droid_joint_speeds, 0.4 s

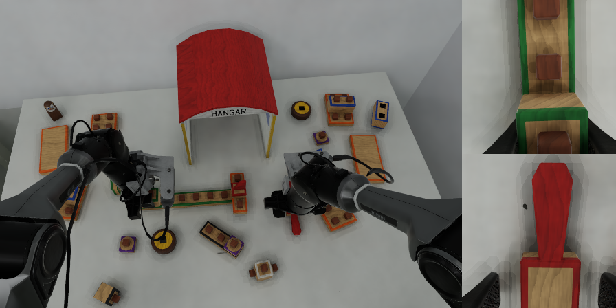R joints 28 107 -60 -8 39 37, 315 -136 20, 16 -1 -99, -4 -100 0, 60. L joints -12 116 -77 -12 54 88, 372 182 34, -1 -17 -99, -100 4 1, 31. Camera 31 36 772, 50 -6 -86, -11 -99 0

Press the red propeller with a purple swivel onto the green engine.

[0.00, 0.00, 0.00, 0.00, -0.01, 0.00, 1.00, 0.00, 0.00, 0.00, 0.00, 0.00, 0.00, 1.00]
